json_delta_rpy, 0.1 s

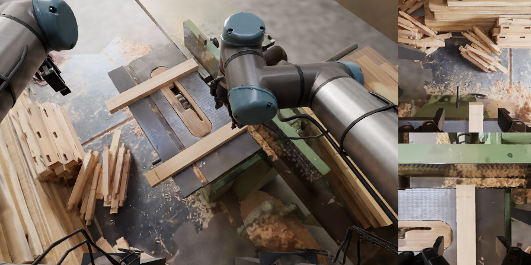R 439 -82 149, 0 0 -100, -84 -55 0, 75. L 496 370 240, 0 0 -100, 83 55 0, 75. Camera 89 -4 755, 44 0 -90, 0 -100 -1

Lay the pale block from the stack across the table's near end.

{"right": {"position": {"x": 0.4, "y": 0.0, "z": -0.4}}}
